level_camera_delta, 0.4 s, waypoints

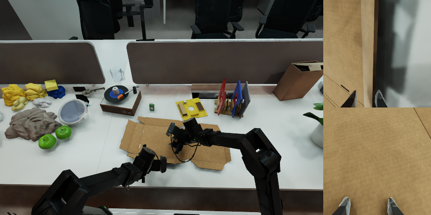R 43 805 459, -62 73 28, 42 0 91, 39. L -89 786 352, 6 78 62, -7 62 -78, 17. Camera 819, -1 75 66, 100 2 0

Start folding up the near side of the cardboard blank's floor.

R502504499499501499501 L503496511468501503492
